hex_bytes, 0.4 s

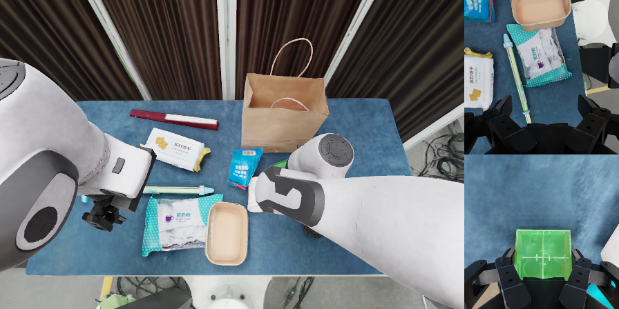R 174 748 262, -7 98 20, -94 0 -33, 59. L -204 481 122, -1 100 -3, -22 -3 -98, 85. Camera 776, 0 92 40, 100 0 0

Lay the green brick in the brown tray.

800800800800800800C52800800800800800800004
